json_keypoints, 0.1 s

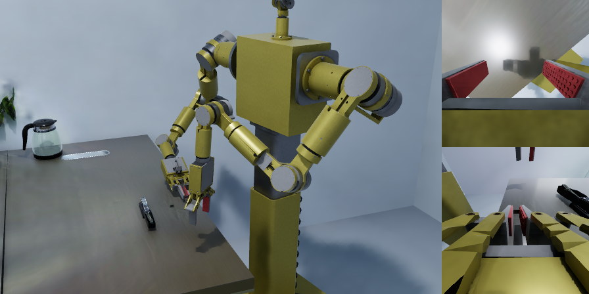R 261 -221 32, 21 92 -32, 98 -22 0, 11. L 380 80 99, 4 -6 -100, -85 -53 0, 83. Base. Camera 1122 1330 872, -52 -78 -34, -83 55 0
{"right": {"points": [236.4, -331.8, 70.2, 246.4, -217.5, 31.8, 276.5, -224.4, 31.7]}, "left": {"points": [375.8, 87.3, 218.9, 336.5, 52.5, 99.4, 423.6, 107.5, 99.1]}, "base": [0.0, 0.0, 0.000]}

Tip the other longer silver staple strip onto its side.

{"right": {"points": [235.7, -332.5, 67.7, 248.4, -218.6, 30.0, 272.6, -224.0, 29.9]}, "left": {"points": [375.8, 87.3, 219.1, 336.4, 52.7, 99.5, 423.5, 107.6, 99.3]}}
